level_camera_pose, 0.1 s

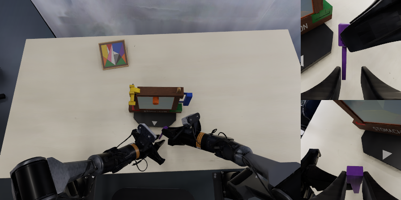R 56 785 186, -78 51 35, 62 66 42, 18. L 27 814 158, 65 62 44, 66 -19 -72, 22. Camera 907, -1 93 37, 100 1 0
R514696296422551535562566542018 L507704290565562544566481428022

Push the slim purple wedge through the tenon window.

R514697296422552535563565543000 L503699289563563545568483429022
